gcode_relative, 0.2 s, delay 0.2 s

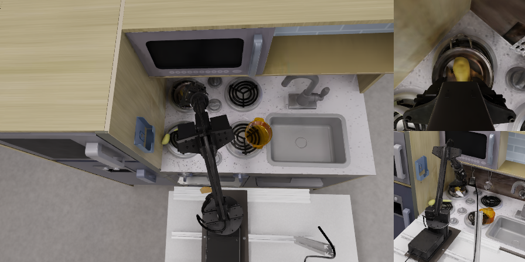R 378 123 56, 30 30 -91, 68 -73 -1, 40. Camera -1 -2 922, 29 10 -95, 4 -99 -9

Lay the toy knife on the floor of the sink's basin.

G91 G1 X0.9 Y-0.1 Z0.6 A0.1 B-0.3 C-0.2 S32.5
